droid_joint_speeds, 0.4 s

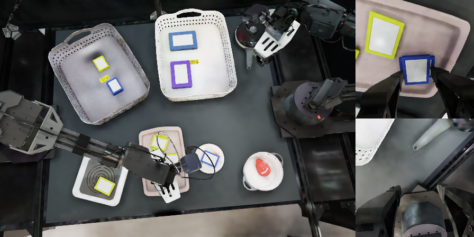R joints -44 -29 44 -1 74 8, 140 -331 142, -1 0 -100, 63 -78 0, 52. L joints -24 35 -9 2 67 -42, -192 33 22, 1 2 -100, -95 -33 -1, 40. Camera -232 -28 833, 28 -1 -96, -8 -100 -1

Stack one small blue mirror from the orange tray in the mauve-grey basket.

[0.00, 0.00, 0.00, 0.00, 0.00, 0.00, 0.03, 0.12, -0.29, 0.22, -0.02, 0.07, -0.36, 0.36]
